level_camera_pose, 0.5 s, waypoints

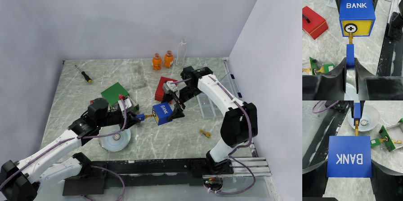R 67 734 388, -83 42 -37, -37 8 92, 74. L -57 738 354, 89 31 33, 37 -9 -92, 14. Camera 952, 0 85 52, 100 0 0
R517683347417542463463508592074 L486685338589531533537491408014

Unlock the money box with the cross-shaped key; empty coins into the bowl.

R517684347417541463463508593033 L487681339590528534537492408000
